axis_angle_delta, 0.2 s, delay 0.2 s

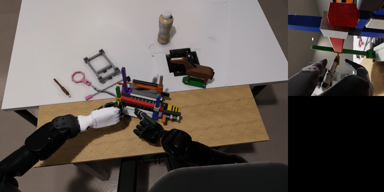R 433 70 113, 76 64 14, 14 5 -99, 33, tips -1 89 172, -2 142 179, -14 100 120, -32 100 120, -50 102 118. L 463 140 118, 82 -31 -48, -33 -94 4, 15, tips -1 104 162, -4 139 173, 7 102 116, 26 106 115, 44 111 111. Camera 117 64 872, 44 -3 -90, -8 -100 0

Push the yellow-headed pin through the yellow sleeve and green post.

right position: 0.0 0.0 0.0; rotation: -0.51 -0.36 -0.78 0.1; gripper: 3.9; thumb: 0.0 0.1 0.0; index: 0.0 -0.1 0.0; ring: 0.0 0.0 0.0
left rotation: 0.02 -0.61 0.79 0.1; gripper: 0.8; thumb: 0.0 0.1 0.0; index: 0.0 0.0 0.0
